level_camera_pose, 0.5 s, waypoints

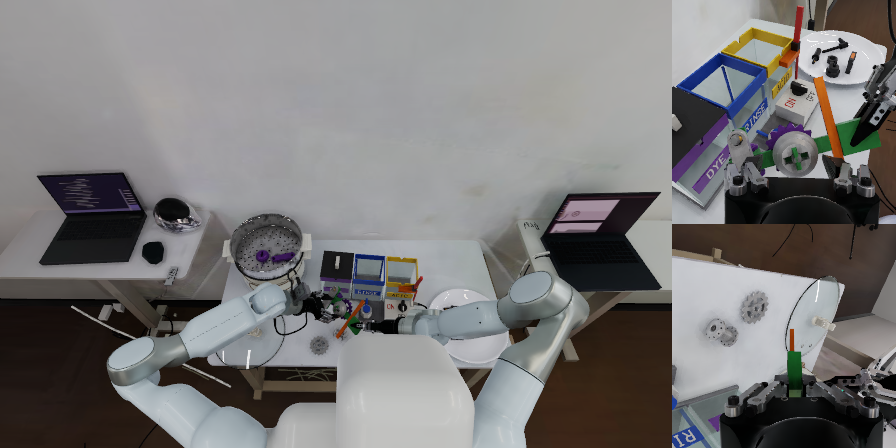R 50 1126 480, -78 56 28, -63 -73 -26, 14. L -13 1115 541, 64 72 27, 38 1 -93, 71. Camera 1339, -1 77 64, 100 1 0
R512782370422556528437427474014 L497779385564572527538501407071

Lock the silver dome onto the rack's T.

R520779372412537529472409530000 L481758377564572527537501407072
